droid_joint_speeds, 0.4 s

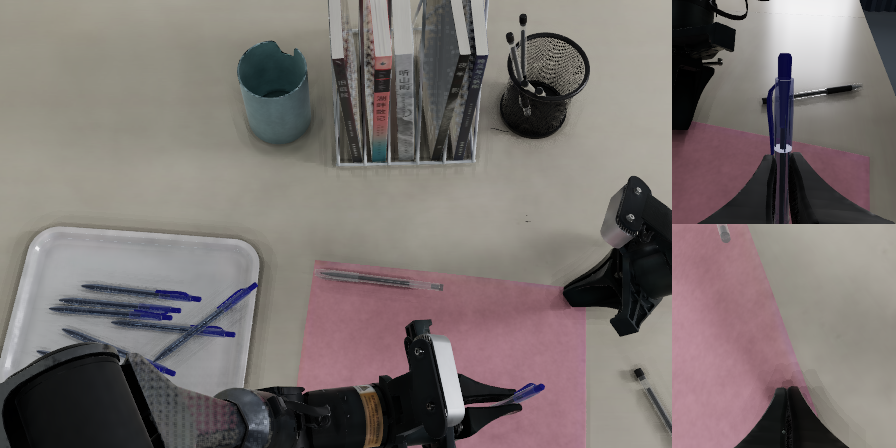R joints -18 119 -54 49 61 -110, 291 -243 15, -4 69 -73, 80 -41 -43, 0. L joints -64 117 -40 20 -54 -5, 160 -142 77, 17 -92 -35, -98 -17 -2, 7. Camera 3 -4 853, 40 2 -92, 1 -100 -2

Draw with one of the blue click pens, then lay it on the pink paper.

[0.00, 0.00, 0.00, 0.00, 0.00, 0.00, 1.00, 0.03, 0.02, -0.04, -0.01, 0.03, 0.00, 1.00]
